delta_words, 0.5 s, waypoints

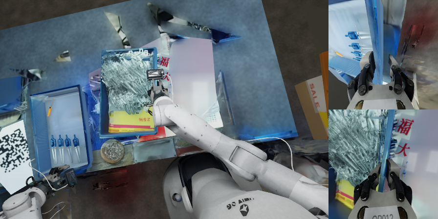R -115 838 210, -28 72 63, 96 24 15, 9. L -537 850 -183, 9 92 38, 19 35 -92, 36. Camera 896, -9 99 12, 100 9 0

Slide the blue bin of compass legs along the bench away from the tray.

R right 20 up 6 away 12 tipaway 1 cw 1 tipright 1 close 9 L left 8 up 77 near 30 tipaway 0 close 1
